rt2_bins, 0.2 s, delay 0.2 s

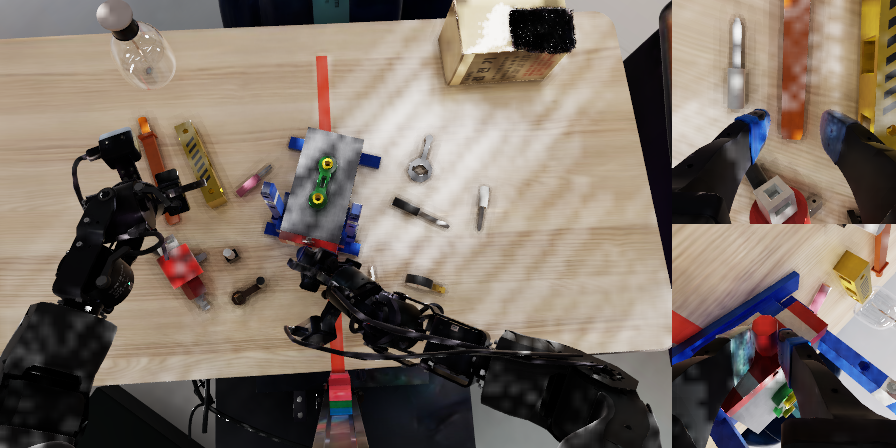R 265 34 54, 55 52 -65, 20 68 71, 14. L 365 257 58, 37 14 -92, 30 -95 -2, 34. Camera 154 1 750, 22 -2 -98, -5 -100 1

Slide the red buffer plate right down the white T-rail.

0 128 128 126 128 128 128 255 128 128 128 128 128 128 163
